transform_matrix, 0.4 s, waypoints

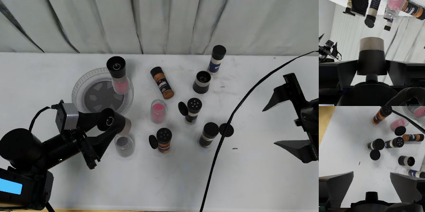R 337 -223 254, 19 34 -92, 88 35 32, 68. L 357 122 199, 55 -84 -4, 79 53 -30, 53. Camera 149 1 719, 44 2 -90, 3 -100 -1
right matrix: -0.434 0.880 0.192 0.337 0.870 0.354 0.344 -0.223 0.235 0.316 -0.919 0.254; gripper: 0.068
left matrix: -0.273 0.790 0.548 0.357 -0.130 0.534 -0.835 0.122 -0.953 -0.299 -0.043 0.199; gripper: 0.053

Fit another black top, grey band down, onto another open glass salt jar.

right matrix: -0.488 0.843 0.226 0.314 0.872 0.460 0.166 -0.265 0.036 0.278 -0.960 0.250; gripper: 0.069
left matrix: -0.161 0.867 0.472 0.347 0.045 0.484 -0.874 0.129 -0.986 -0.119 -0.117 0.165; gripper: 0.032
